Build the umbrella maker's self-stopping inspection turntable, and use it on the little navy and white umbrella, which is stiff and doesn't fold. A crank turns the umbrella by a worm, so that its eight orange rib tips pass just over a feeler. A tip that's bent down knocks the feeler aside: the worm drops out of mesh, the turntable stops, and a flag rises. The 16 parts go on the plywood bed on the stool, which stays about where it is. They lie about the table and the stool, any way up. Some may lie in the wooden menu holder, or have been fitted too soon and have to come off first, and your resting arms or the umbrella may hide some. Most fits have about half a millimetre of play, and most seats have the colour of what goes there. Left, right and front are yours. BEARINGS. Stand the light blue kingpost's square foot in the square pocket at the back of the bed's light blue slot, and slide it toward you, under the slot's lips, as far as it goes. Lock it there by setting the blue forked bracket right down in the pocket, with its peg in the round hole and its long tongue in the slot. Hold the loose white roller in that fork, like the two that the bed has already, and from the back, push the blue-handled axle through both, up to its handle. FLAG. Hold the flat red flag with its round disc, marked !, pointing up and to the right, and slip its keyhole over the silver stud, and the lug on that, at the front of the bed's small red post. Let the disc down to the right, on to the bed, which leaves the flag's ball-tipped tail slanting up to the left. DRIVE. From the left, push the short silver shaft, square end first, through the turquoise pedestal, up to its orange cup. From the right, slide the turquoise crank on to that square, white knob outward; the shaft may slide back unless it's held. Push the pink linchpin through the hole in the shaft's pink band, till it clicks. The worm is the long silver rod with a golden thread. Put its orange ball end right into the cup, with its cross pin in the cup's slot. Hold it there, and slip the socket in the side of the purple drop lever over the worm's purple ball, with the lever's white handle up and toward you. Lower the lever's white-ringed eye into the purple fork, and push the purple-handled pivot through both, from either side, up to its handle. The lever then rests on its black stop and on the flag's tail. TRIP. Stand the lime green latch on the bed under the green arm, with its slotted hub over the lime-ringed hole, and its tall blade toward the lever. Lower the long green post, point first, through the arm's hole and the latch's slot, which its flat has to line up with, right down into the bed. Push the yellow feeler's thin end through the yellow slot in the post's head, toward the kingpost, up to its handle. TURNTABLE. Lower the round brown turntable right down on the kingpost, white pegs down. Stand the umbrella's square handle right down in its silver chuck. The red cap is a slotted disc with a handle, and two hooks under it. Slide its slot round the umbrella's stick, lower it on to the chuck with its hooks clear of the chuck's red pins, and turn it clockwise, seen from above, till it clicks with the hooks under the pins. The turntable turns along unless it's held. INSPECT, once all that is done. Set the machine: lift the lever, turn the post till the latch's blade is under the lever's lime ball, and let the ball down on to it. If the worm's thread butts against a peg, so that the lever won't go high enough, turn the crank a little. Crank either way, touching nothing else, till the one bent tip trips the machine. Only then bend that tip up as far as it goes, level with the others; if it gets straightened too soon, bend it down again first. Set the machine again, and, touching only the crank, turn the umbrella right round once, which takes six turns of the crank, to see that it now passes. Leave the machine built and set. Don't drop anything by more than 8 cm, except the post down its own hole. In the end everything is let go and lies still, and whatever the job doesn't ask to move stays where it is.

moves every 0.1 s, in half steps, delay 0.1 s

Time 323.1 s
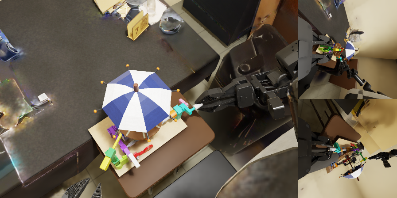C565 R534683325405527481468416543016e647602327 L466647263539526588591501459024e480586145

R484552520
R472532534e463542495
R468516543e464534499
R468490543
R469472542
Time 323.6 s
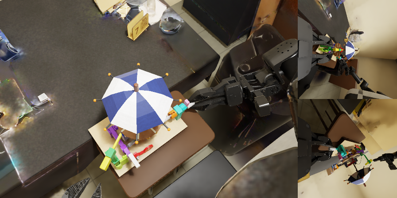C565 R529691331406527481467416544016e640611326 L466647263539526588591501459024e480586145

R480452528
R487440516
R503442493
R516448477
R529468461
